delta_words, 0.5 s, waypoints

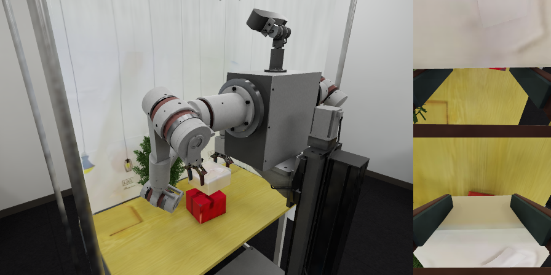R 78 591 1081, -4 100 -9, 70 -4 -72, 78. L -48 586 956, 12 99 -2, 70 -10 -71, 78. Camera 771, 0 34 94, 100 0 0

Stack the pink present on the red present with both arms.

R left 15 down 7 near 28 cw 1 tipleft 1 open 1 L left 9 down 7 near 26 tipnear 1 tipleft 1 close 1
